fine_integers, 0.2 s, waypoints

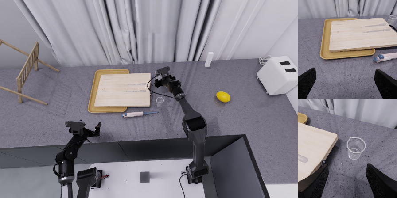R 569 -137 97, 72 26 -65, 34 -94 0, 66. L 240 273 163, 86 -14 -50, -17 -99 -1, 99. Camera -100 -40 950, 52 -1 -86, -4 -100 -1
56899,-13699,9651,-26831,-4775,-12429,6624,24025,27285,16303,26419,-2332,15304,9923

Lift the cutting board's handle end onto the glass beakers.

55909,-11451,9399,-28608,-2687,-11907,5817,24028,27270,16319,26402,-2339,15311,9978
